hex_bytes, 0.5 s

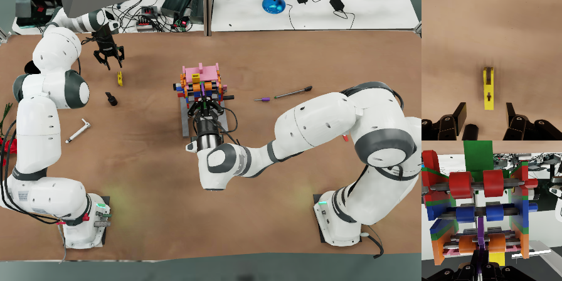R -29 837 538, -11 -3 99, -99 -3 -11, 9. L -483 1085 865, 7 95 -31, 97 0 23, 51. Camera 1172, 0 92 39, 100 0 0

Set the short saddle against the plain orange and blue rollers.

8597FC7FB800800800FF6800800800800800800642
